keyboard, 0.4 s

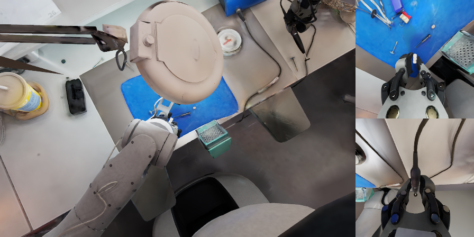R 358 761 421, 4 98 -17, 93 2 37, 21. L -25 779 124, 13 94 32, 92 1 -40, 8. Camera 829, 0 98 18, 100 0 0

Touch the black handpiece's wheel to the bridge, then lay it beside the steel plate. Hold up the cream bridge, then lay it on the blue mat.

R> d14 f37 w9 q1 l1 x21 L> a10 f25 s1 x8
